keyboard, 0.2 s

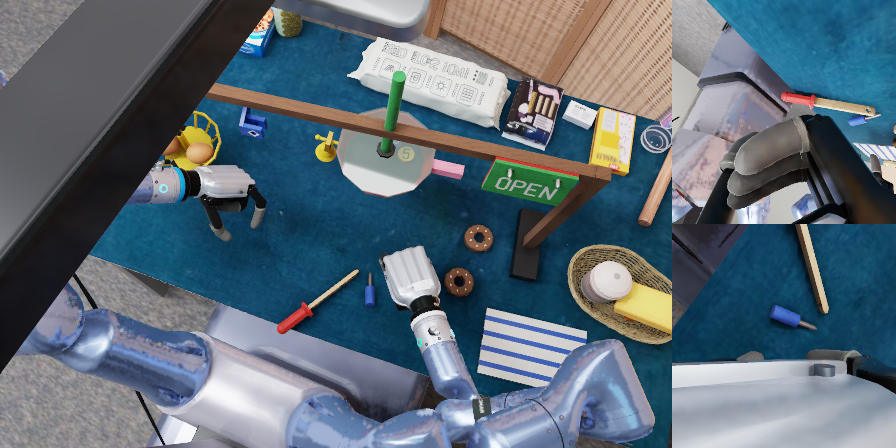R 109 990 243, -25 97 3, -33 -11 94, 38, tips -23 78 134, -29 133 134, -29 83 76, -47 87 73, -63 88 64. L -176 933 335, 28 63 -72, 79 28 54, 43, tips 33 77 135, 38 139 133, 36 85 76, 53 87 71, 70 91 66. Camera 1083, 0 94 35, 100 0 0

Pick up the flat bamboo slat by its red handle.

R> a27 f9 w5 k2 q5 z8 L> d3 r1 s2 k1 q1 z4
